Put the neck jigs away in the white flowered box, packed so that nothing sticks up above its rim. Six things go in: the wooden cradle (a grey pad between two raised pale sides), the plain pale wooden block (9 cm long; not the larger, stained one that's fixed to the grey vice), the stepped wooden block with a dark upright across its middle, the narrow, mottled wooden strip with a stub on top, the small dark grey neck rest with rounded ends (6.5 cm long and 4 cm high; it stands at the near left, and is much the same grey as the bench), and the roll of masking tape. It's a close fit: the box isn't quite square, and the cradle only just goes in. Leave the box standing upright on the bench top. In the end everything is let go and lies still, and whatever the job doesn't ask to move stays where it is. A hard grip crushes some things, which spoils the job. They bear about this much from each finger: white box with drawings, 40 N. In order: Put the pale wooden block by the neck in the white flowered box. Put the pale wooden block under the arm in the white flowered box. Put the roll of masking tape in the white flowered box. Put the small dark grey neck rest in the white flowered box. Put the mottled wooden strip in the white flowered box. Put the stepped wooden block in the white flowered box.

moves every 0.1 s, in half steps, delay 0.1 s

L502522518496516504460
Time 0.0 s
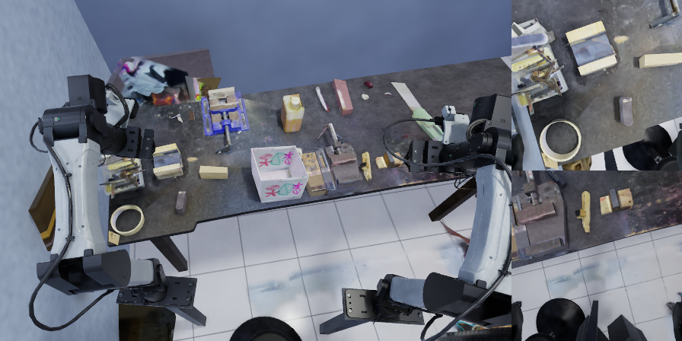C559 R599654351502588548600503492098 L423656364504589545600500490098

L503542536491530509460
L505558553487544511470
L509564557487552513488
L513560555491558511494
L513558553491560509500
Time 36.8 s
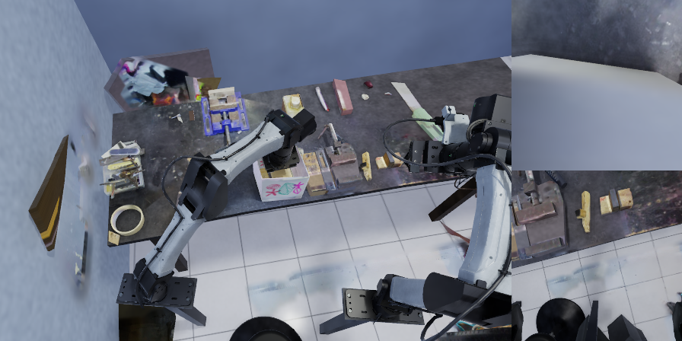C559 R599654351502588548600503492098 L515711381497599517597499523042

L498510496
L500506498
hold
hold
L500500500500500500514
L500500500500500500509
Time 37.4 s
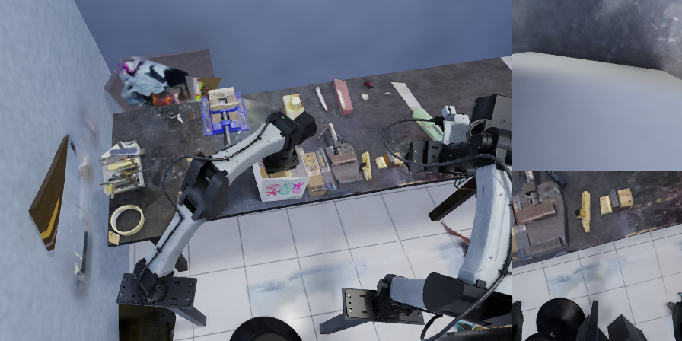C559 R599654351502588548600503492098 L515712380496599516597500523042

L500500500500500500507
hold
hold
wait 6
L498458500499510492500
L498416498497518484500
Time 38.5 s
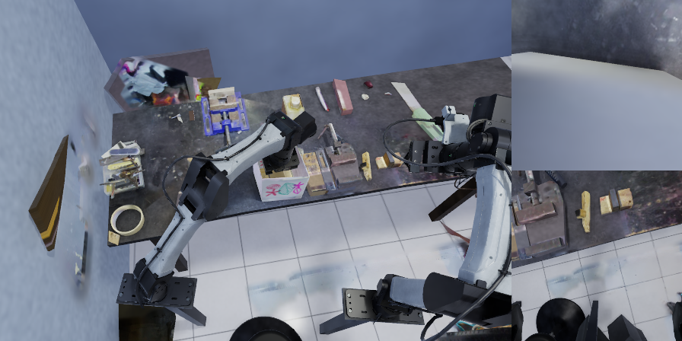C559 R599654351502588548600503492098 L515712380496599516597500523050

L498376498500522474500
L506340501505522464500
L501360506507516468500
L476378500508510473500
L449404487506508480500
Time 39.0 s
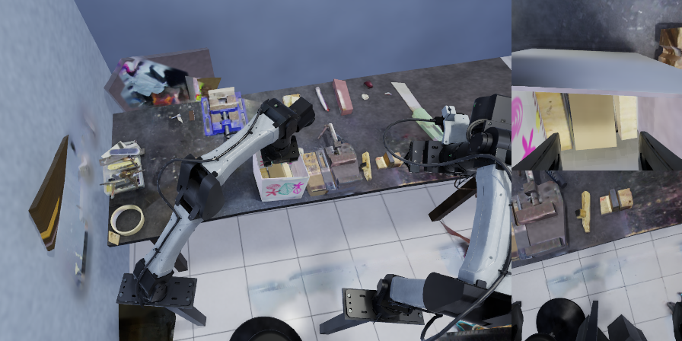C559 R599654351502588548600503492098 L515697379507599515599491513050

L430416478503506486500
L423424481503506488482
L420436477503506490482
L416446476503506492491
L437452482503506492500
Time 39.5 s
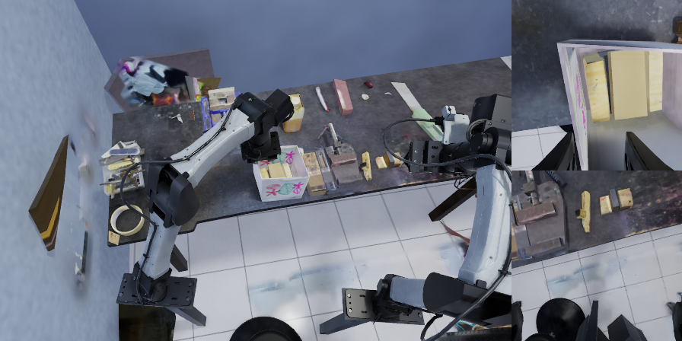C559 R599654351502588548600503492098 L499689374507599514599491511033

L437456482503506492500
L430466478503506494500
L416468473503504494500
L437464482505504492500
L439470481505506492500
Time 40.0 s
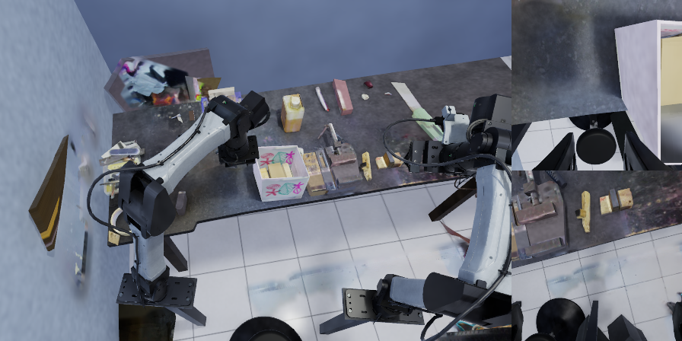C559 R599654351502588548600503492098 L485687370506599513599493511032

L432482478505506494500
L416490473502506496500
L439482481505506494500
L441488481505506492500
L438498478505506494500
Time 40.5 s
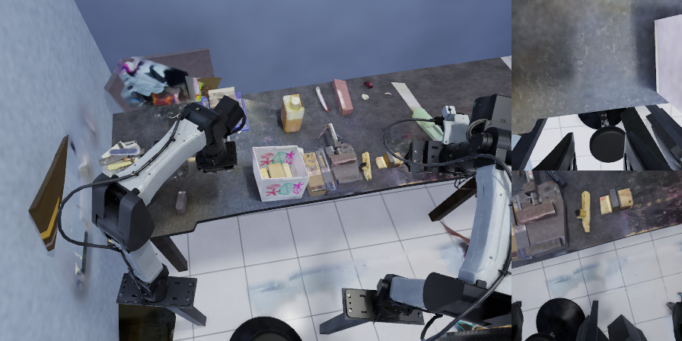C559 R599654351502588548600503492098 L473689366505599514599494510032

L422506473502506496500
L445496481505506494500
L445498481505508494500
L438504478505508494500
L424510473502506496500
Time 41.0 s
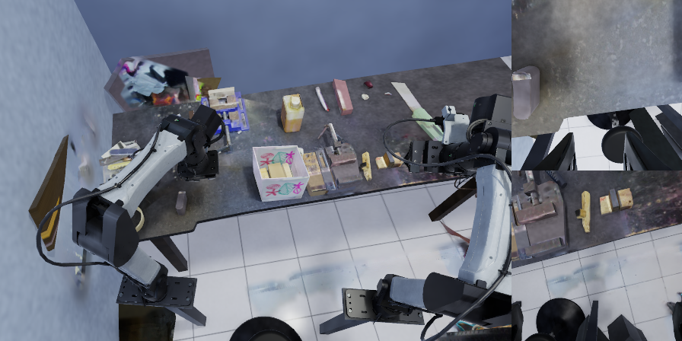C559 R599654351502588548600503492098 L459694361503599512599496510032

L448500479505506494500
L449502481505508494500
L442506479505508494500
L428512474504508496500
L451504482505508494500
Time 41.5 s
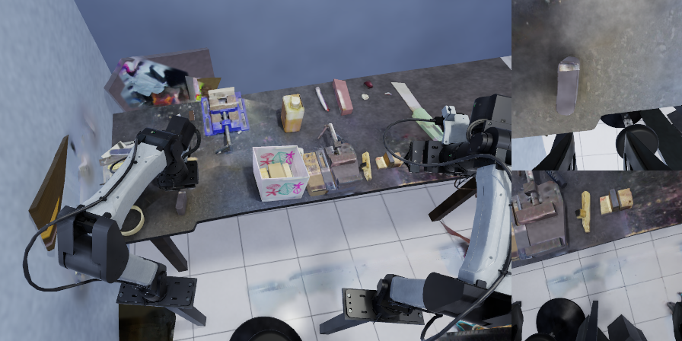C559 R599654351502588548600503492098 L444699357501599511599498510032

L451504482504510496500
L443510481504510496500
L430516474504508496500
L451506482507510495500
L453506482506510497500
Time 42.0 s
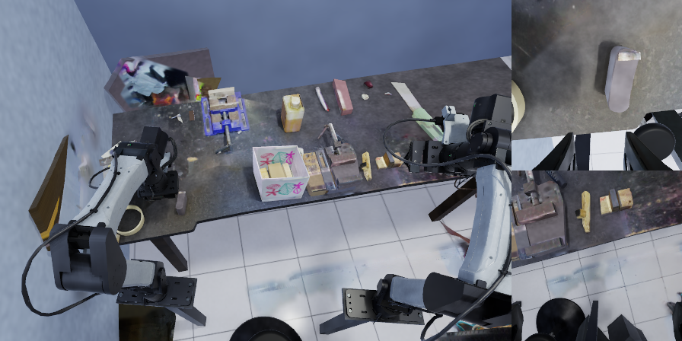C559 R599654351502588548600503492098 L432703353499599510600500510032

L447510481506510497500
L438516476506510497500
L453508484506510497500
L463504487506512497500
L469502491508512497500
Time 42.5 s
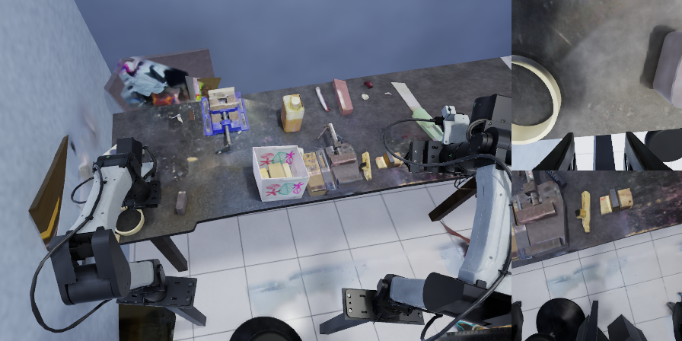C559 R599654351502588548600503492098 L420708348498600509600501509032

L469504489508510497500
L475500492508508495500
L480498494508508495500
L486496497508508495500
L490496497508506497500
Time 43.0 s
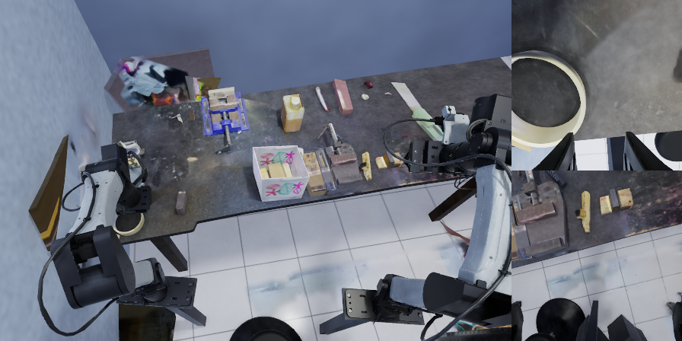C559 R599654351502588548600503492098 L414711346498600509600502507032

L490494499508504497500
L488494499508504497500
L486494499508504497500
L492494499507504495500
L500492500507504495500
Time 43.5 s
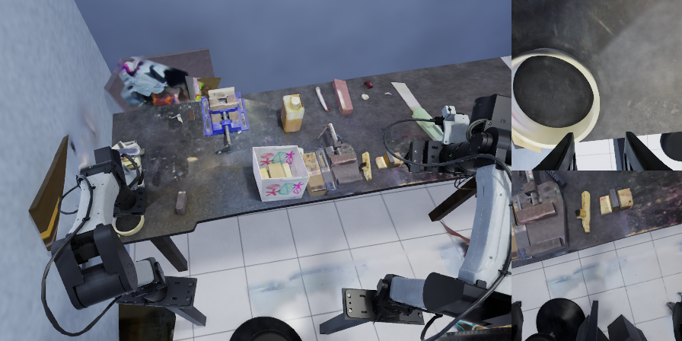C559 R599654351502588548600503492098 L410712345497600509600503505032

L504492502508502495500
L504492502507502495500
L504492502507502495500
L504490504508502495500
L504490504506502497500
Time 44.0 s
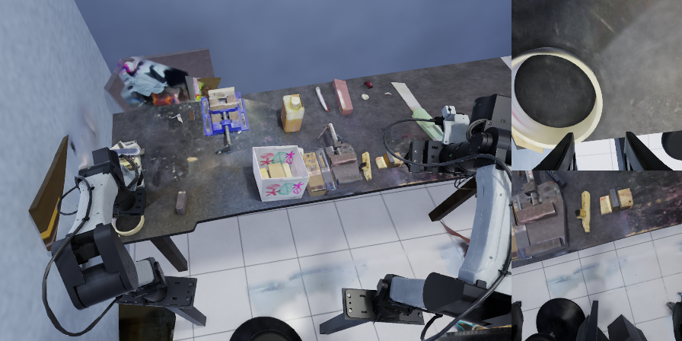C559 R599654351502588548600503492098 L410712345498600510600501504032

L504492504506500497500
L502496502
hold
hold
hold
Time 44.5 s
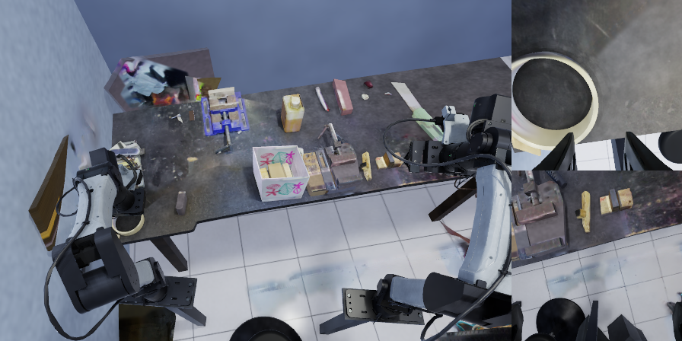C559 R599654351502588548600503492098 L411711345500599512600499504032

hold
L498526502
L496546504
L498548496
L501546492492500497500
L503544494494500499500
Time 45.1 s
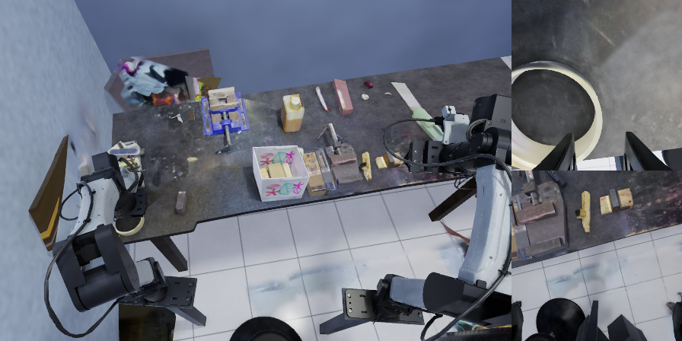C559 R599654351502588548600503492098 L410717347499599515600500505032

L503542494494500499500
L503538492492500497500
L503530494492500499500
L503526494494500499500
L503526494
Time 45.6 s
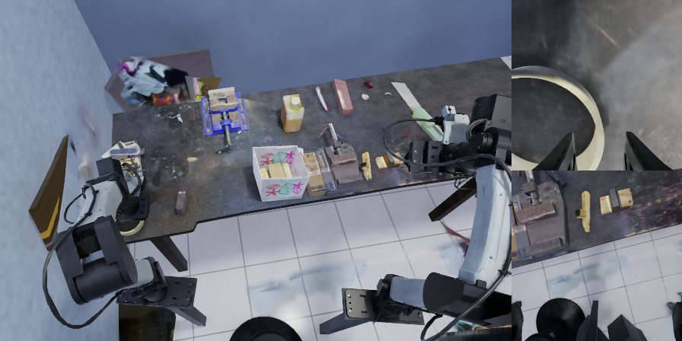C559 R599654351502588548600503492098 L410722347499599515600500504032

L503526492
L503524492494500499500
L503522492494500499500
L503520494494500499500
L503516494494500499500
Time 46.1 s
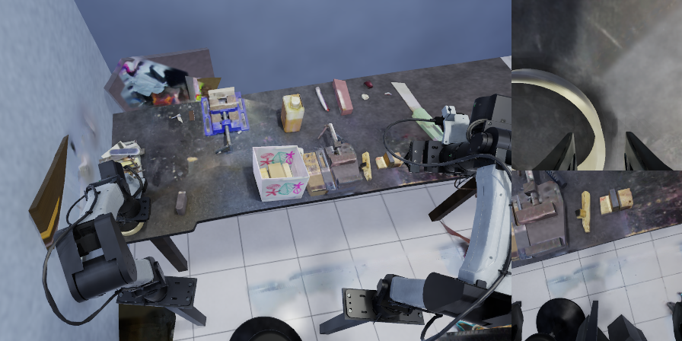C559 R599654351502588548600503492098 L410725347499599515600500504032

L503514494494500499500
L503512494
L503510494494500499500
L503510494
L503510494
L502508496
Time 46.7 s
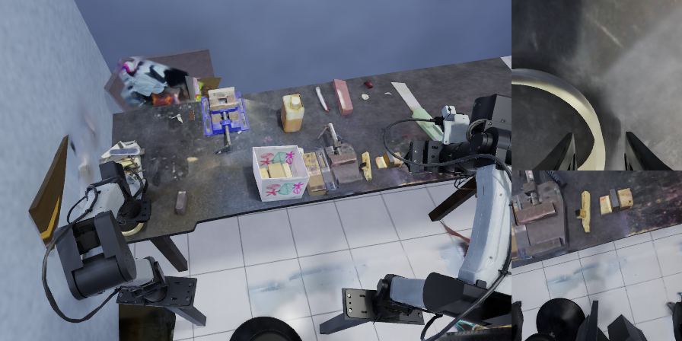C559 R599654351502588548600503492098 L410726346499599514600500504032

L500504496
L498502498498500500468
L498502498498500500468
L500500500500500500490
L500500500500500500494
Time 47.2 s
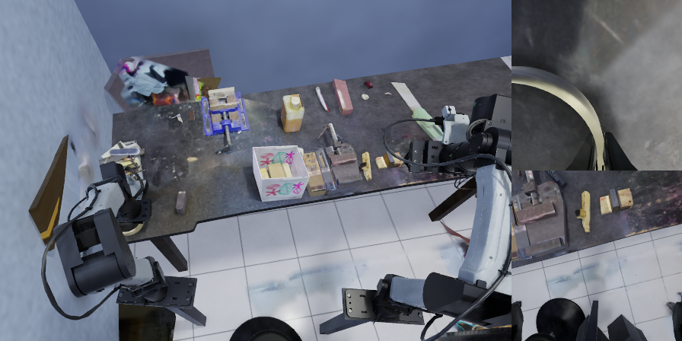C559 R599654351502588548600503492098 L410727346500599513600500504007

L500500500500500500494
L500500500500500500494
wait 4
L500462500
L500426500
L513386515508500499494
L523360540520498502494
L546382544520498500494
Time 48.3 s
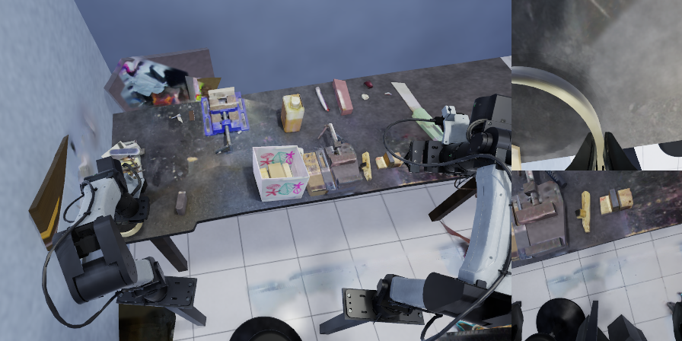C559 R599654351502588548600503492098 L413715344502600508600498504007

L563412542518496498494
L573434535512494495494
L554448527512492495494
L556448529512490495494
L564446528512490495494
